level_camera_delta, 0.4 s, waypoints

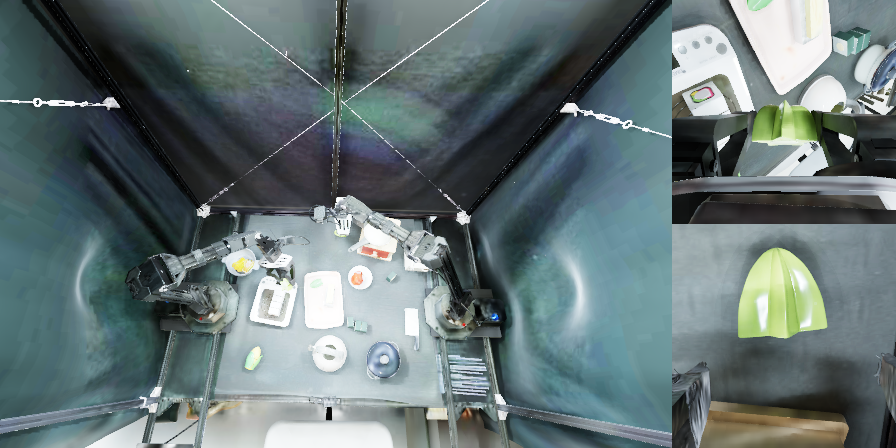R 51 1133 547, -9 99 10, -1 -10 99, 63. L -147 1078 289, 45 77 -45, 76 -60 -25, 43. Camera 1238, 2 90 44, 100 -2 0

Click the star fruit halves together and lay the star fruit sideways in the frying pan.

R499521501498504500501 L500500500500499499493
